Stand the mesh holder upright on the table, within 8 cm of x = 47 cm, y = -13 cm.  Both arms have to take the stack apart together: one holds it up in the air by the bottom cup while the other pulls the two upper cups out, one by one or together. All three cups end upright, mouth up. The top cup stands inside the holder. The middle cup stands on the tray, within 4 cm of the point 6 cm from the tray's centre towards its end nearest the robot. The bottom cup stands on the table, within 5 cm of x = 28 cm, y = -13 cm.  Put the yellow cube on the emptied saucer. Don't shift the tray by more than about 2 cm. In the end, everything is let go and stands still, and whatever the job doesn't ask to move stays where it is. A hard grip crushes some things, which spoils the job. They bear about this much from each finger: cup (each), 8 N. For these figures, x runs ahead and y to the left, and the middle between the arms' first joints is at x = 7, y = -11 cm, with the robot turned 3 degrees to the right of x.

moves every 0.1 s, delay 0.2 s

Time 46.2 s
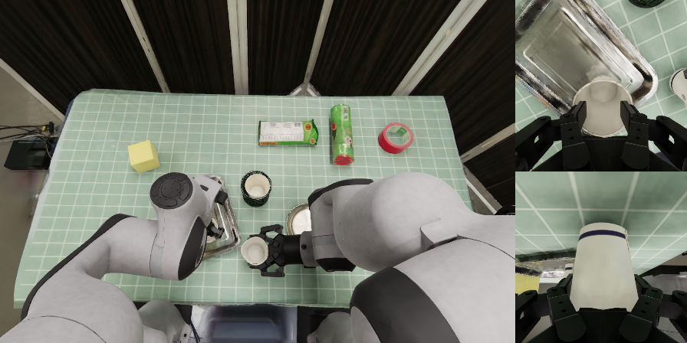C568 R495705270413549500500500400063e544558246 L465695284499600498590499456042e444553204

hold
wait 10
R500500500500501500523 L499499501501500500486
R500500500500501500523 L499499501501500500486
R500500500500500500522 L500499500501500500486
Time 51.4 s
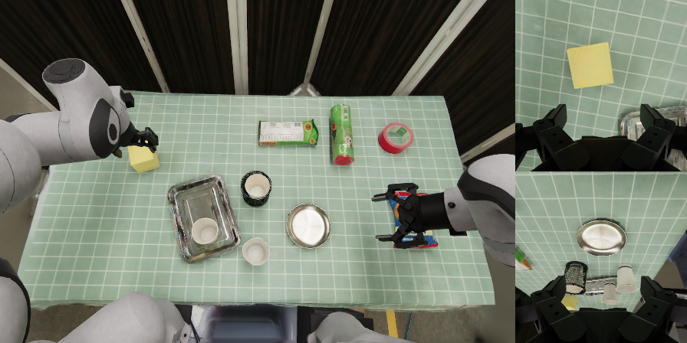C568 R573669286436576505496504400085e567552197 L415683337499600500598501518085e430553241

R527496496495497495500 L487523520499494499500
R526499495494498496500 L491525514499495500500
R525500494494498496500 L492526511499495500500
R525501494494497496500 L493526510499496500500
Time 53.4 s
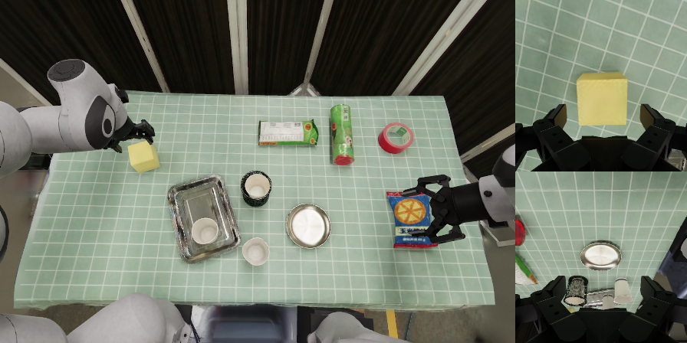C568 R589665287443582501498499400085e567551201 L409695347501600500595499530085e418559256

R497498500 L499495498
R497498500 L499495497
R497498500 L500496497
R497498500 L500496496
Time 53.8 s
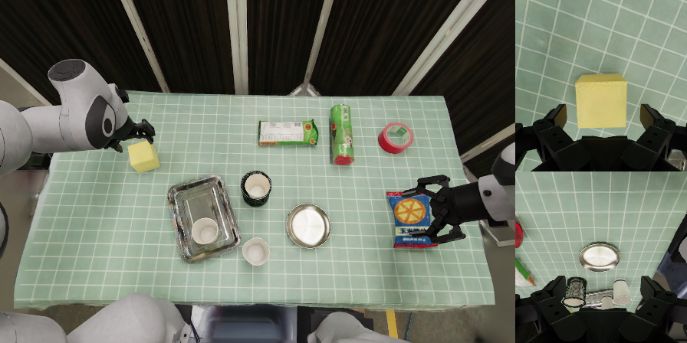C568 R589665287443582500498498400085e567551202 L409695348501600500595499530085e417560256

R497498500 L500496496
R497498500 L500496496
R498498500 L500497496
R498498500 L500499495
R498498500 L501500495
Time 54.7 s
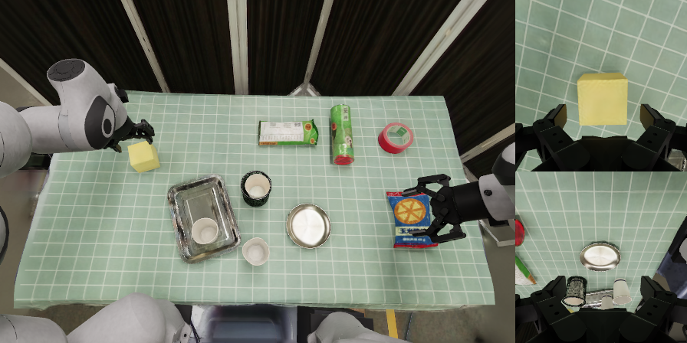C568 R589664288443582500499500400085e567551201 L408694347501600500595500530085e418559255

R498502498
R499502499
hold
hold
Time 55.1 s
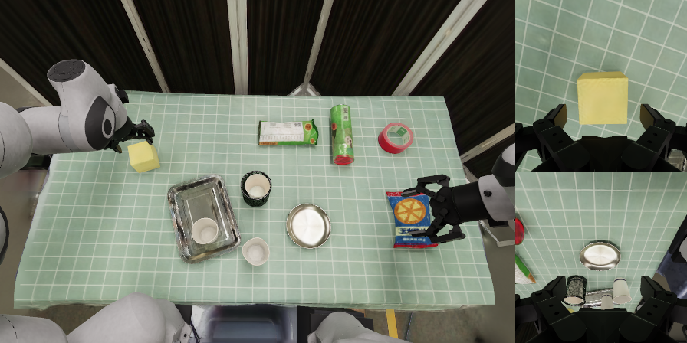C568 R589664287443582500499500400085e567551201 L409695347501600500595500530085e418559255

L500508500
L500517499500498500500
L500526499
L500532501
L501530505
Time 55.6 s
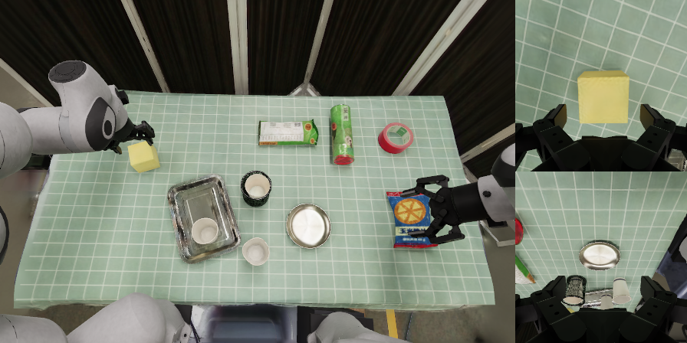C568 R588664287443582500499500400085e567551201 L408695346500600499595500531085e418559256

L501531507
L501530508
L500528509
L500526509
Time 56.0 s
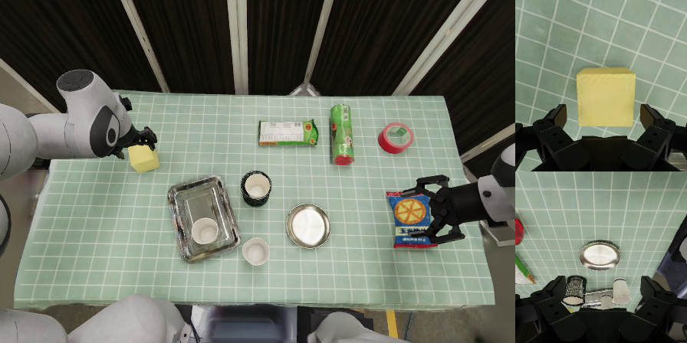C568 R589664287443582500499500400085e567551201 L409701344499600498595501532085e417561258

L500523509
L500522510
L500521510
L500521510
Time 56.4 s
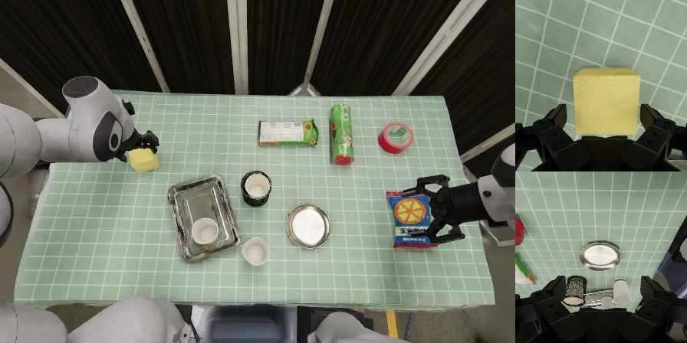C568 R589664287443582500499500400085e567551201 L409705344499600498595501532085e415563261

L500520510
L500518511
L500515511
L499513511502500499460
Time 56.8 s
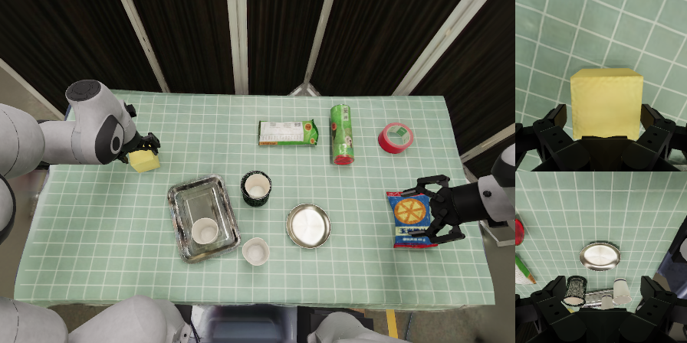C568 R589664287443582500499500400085e567551201 L409708343499600498595501532085e414564262

L499512511502500499460
L499512511502500499460
L499511510501500499460
L500512508501500498460
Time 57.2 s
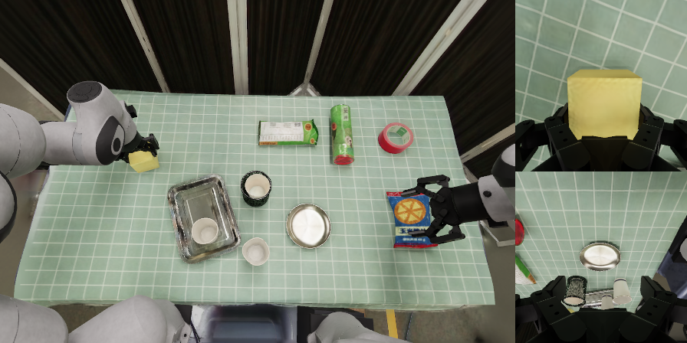C568 R589664287443582500499500400085e567551201 L409708344499600499595501532065e414564263

L500513507500500498460
L500513506500500498460
L500513506
L501513505
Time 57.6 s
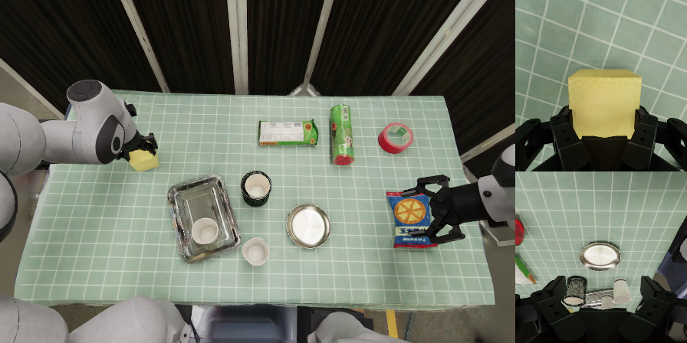C568 R589664287443582500499500400085e567551201 L408708345499600499595501532060e414564263

L501513505
L501512505
L501512505
L501512505
L501512504
L501512504
L501512504
L501512504
L501512504
L501512504
L501497504500502498490
L501483503500504498490
L502459502500508498490
L502437498499510498490
L509420491499513499490
L515411484500514500490
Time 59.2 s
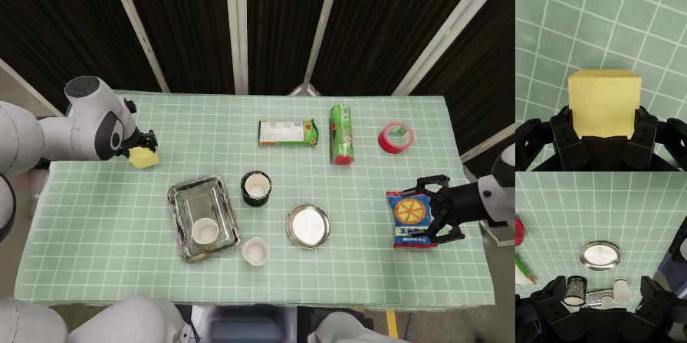C568 R589664287443582500499500400085e567551201 L409705347500600500596500528060e415563261

L515433482500511501490
L523452476500510501490
L530470471499509500490
L537479468498510498490
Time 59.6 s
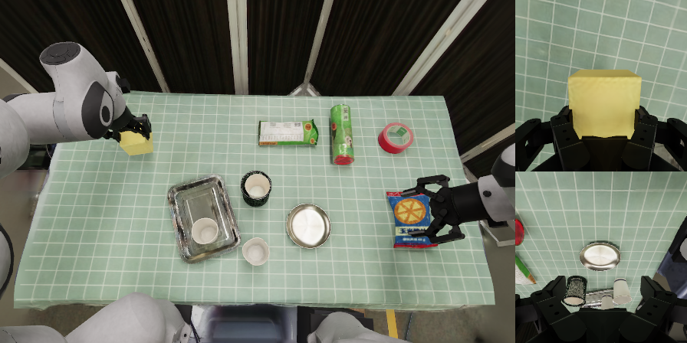C568 R589664287443582500499500400085e567551201 L412683348499600501599500517060e424556249

L531485472498508498490
L533487473499508499490
L537489472499507499490
L543491470499508499490
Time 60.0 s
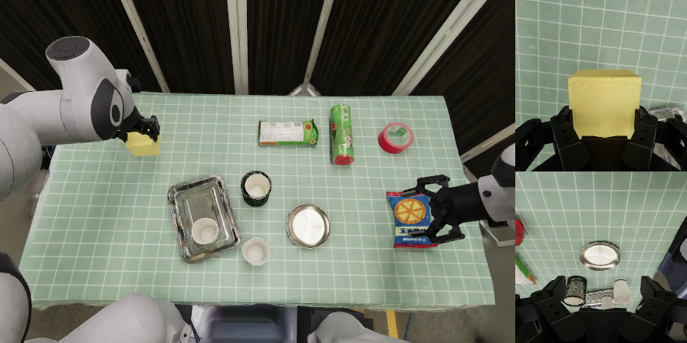C568 R589664287443582500499500400085e567551201 L421677343499600500600501509060e431553242

L535493473499507499490
L536493472500507499490
L536494471500507499490
L540495469499508499490
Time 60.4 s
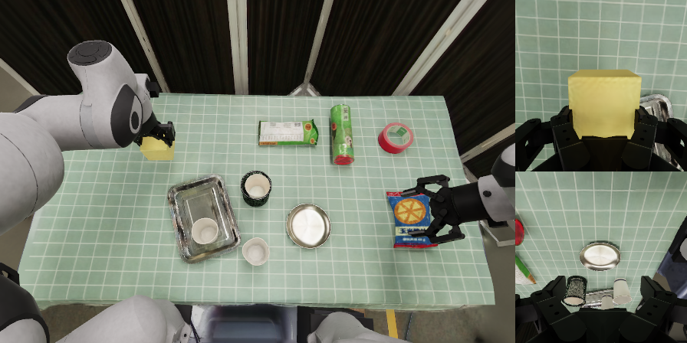C568 R589664287443582500499500400085e567551201 L433675338500600500600500502060e437552237

L532495473499506500490
L534495473500507500490
L535495472500506500490
L540495470500507500490
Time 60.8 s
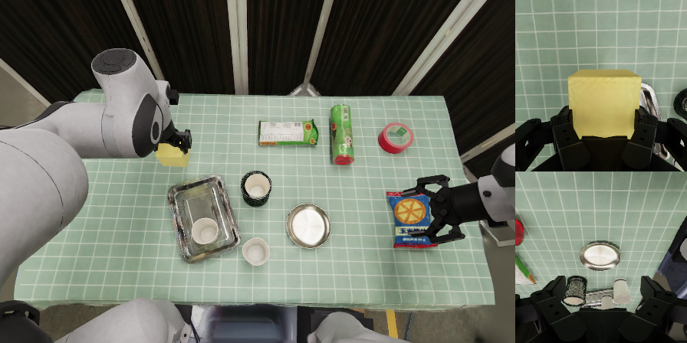C568 R589664287443582500499500400085e567551201 L444675333500600500600500496060e441551232

L532496473500506500490
L532496473500506500490e513501472
L533496472499506500490
L538496471499505499490
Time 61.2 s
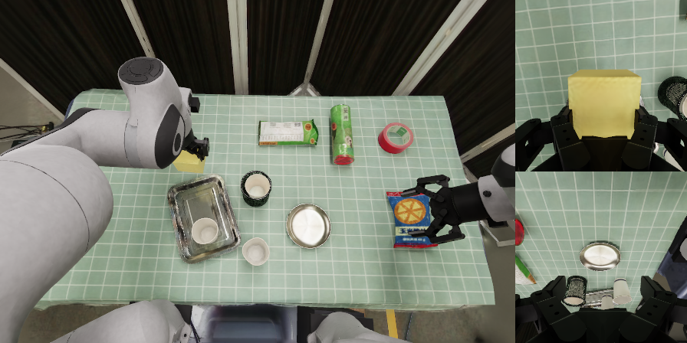C568 R589664287443582500499500400085e567551201 L456674329500600500599500489060e444551227

L531496475499504499490
L531496475500504500490
L533496474500504500490
L537496471500505500490
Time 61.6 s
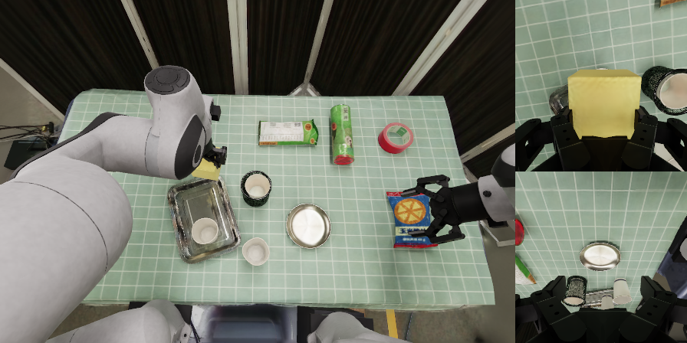C568 R589664287443582500499500400085e567551201 L467674324500600500598500482060e446551223

L530497474499504500490
L530497474499504500490
L532497474499504500490
L537497473500505500490
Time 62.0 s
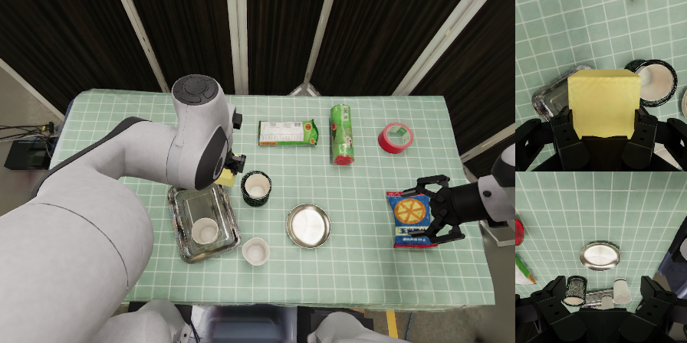C568 R589664287443582500499500400085e567551201 L478673319500600500597500476060e447551221

L530496476500504500490
L532495477500504500490
L534494478500504500490
L539495477499505499490
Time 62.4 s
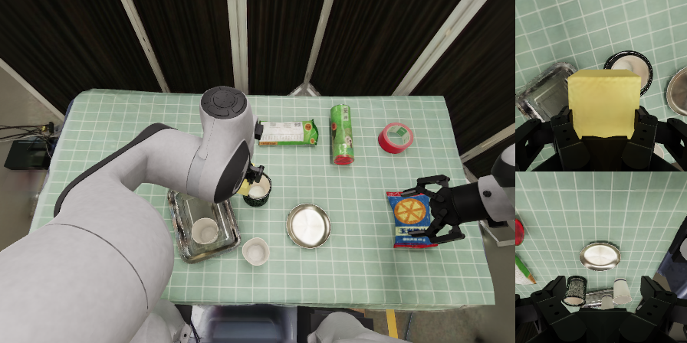C568 R589664287443582500499500400085e567551201 L489674313500600500596500470060e449552218

L532495480499504499490
L534496479498504499490
L536497479498504499490
L541497477498505499490
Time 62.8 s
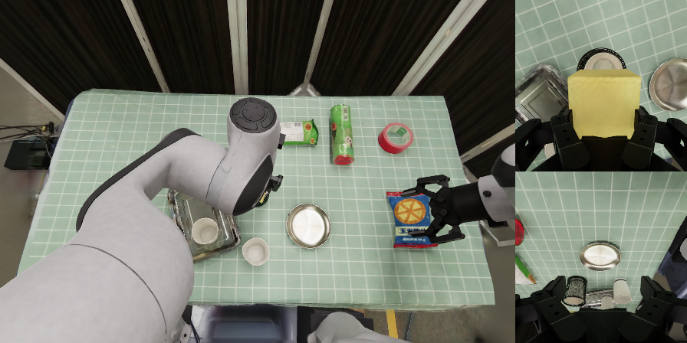C568 R589664287443582500499500400085e567551201 L499673308500600501594501465060e450552217

L534499480497504499490
L536500479497505499490
L538501480496505499490
L543502479496506499490
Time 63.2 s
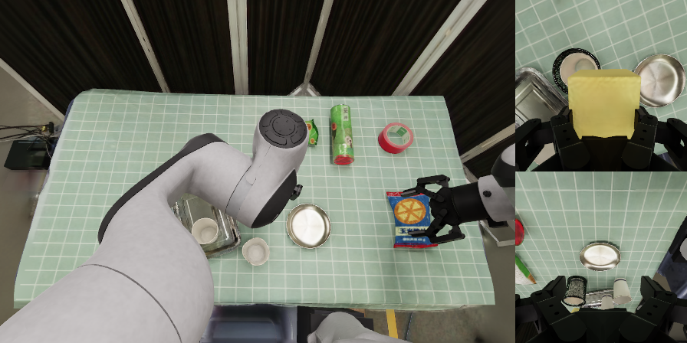C568 R589664287443582500499500400085e567551201 L510671303500600503592501460060e451552215

L536503482495505500490
L537505482495506500490
L539507482495506500490
L543509480495507500490
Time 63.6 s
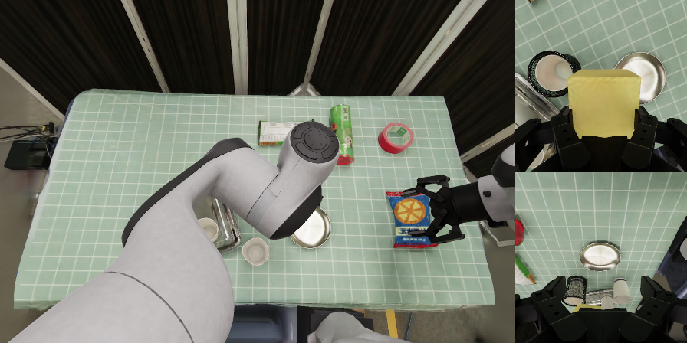C568 R589664287443582500499500400085e567551201 L521670298500600504589501455060e451552217

L536508483495506499490
L534518485495505499490
L531527489495505499490
L527529490495504498490
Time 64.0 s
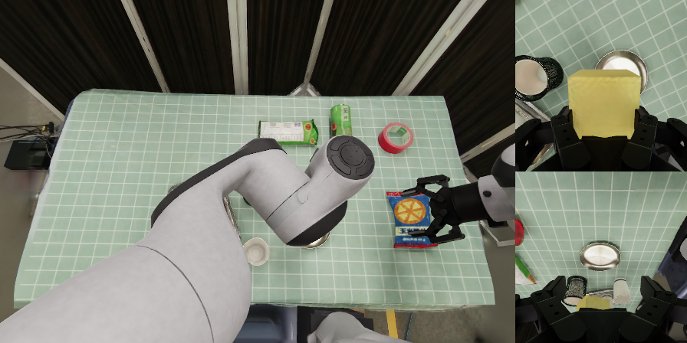C568 R589664287443582500499500400085e567551201 L531671293499600504586503450060e451552225

L525538490493502496490
L520545491493501496490
L514539493494501497490
L510543493494501498490
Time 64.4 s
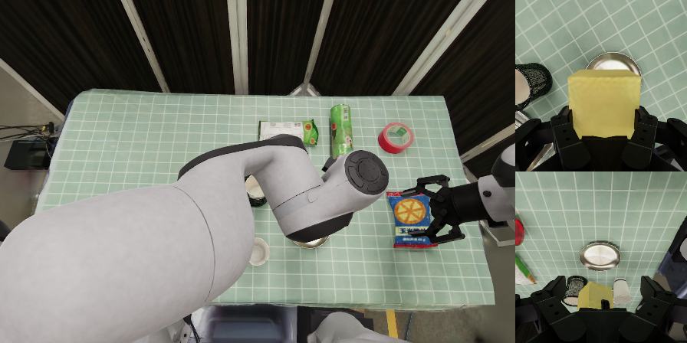C568 R589664287443582500499500400085e567551201 L537679291498600505585504447060e450554240

L507541495495500498490
L506536498497500498490
L506532498
L505528498
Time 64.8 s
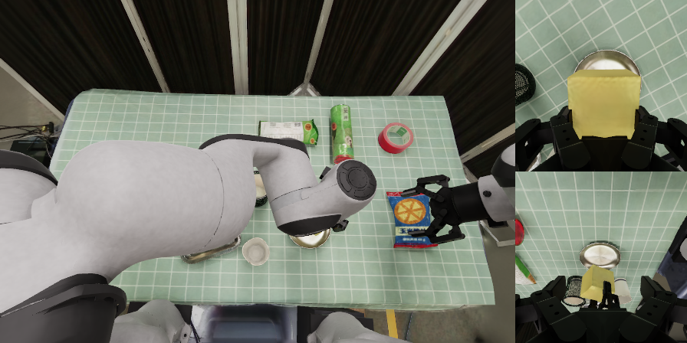C568 R589664287443582500499500400085e567551201 L539691290499600501585501447061e450559254

L505524499
L505520499
L506516500
L506513501
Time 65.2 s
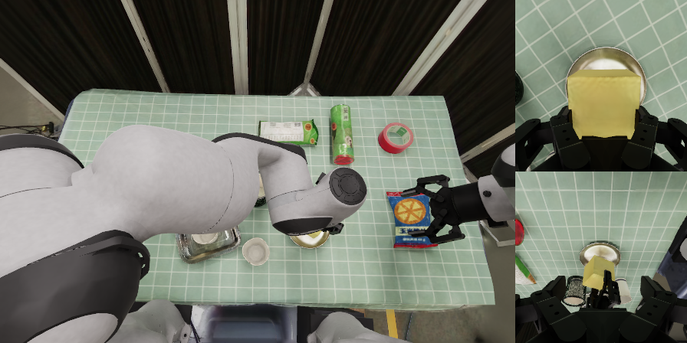C568 R589664287443582500499500400085e567551201 L539699289500600501585500447061e452563261

L505512501
L505512501
L505512501
L505511500e507507507
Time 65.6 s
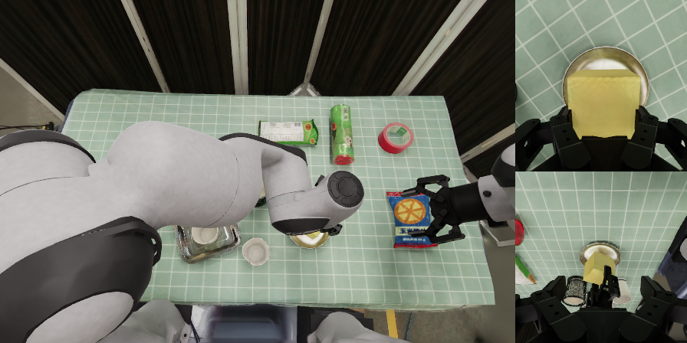C568 R589664287443582500499500400085e567551201 L539703289500600500584500446061e454565263

L505508500e506506505
L505505500
L505503500
L505502501
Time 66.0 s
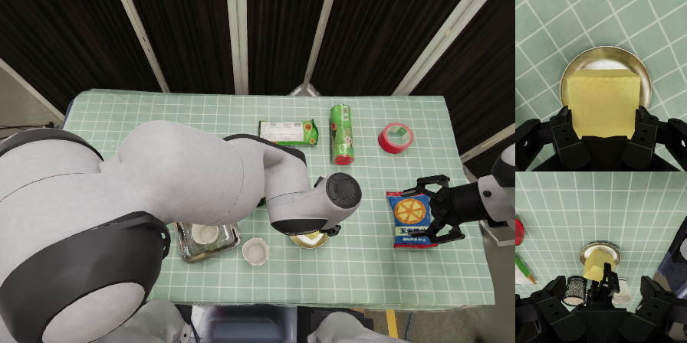C568 R589664287443582500499500400085e567551201 L539706289500600500584500446061e455566265

L504502501
L502502500
hold
hold
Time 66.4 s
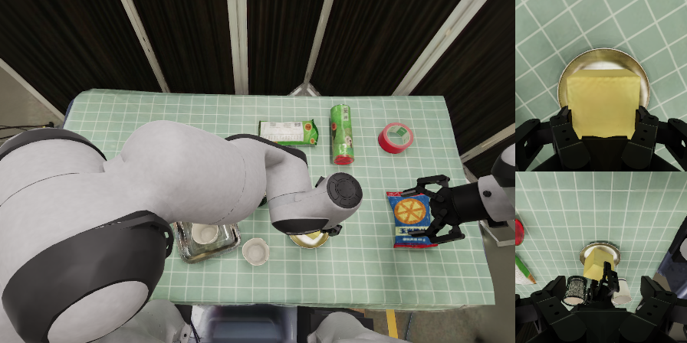C568 R589664287443582500499500400085e567551201 L540706290500600500584500447062e456567265

hold
hold
hold
hold
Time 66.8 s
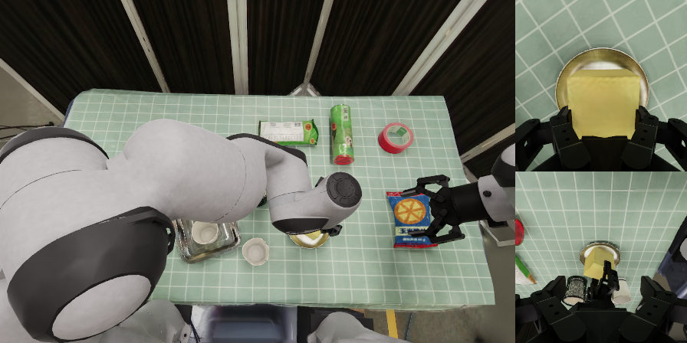C568 R589664287443582500499500400085e567551201 L540706289501600499585499447062e456567266

hold
L499499500500500501524
L499499500500500501524
L499499500500500501524
L499499500500500501519
L499499500500500501507
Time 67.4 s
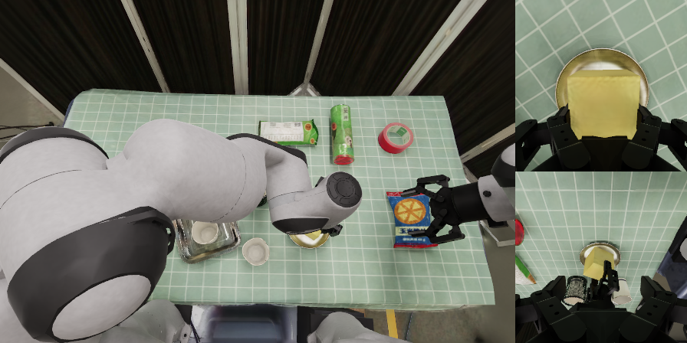C568 R589664287443582500499500400085e567551201 L540706289501600499585499447072e456567266

hold
hold
hold
hold
hold
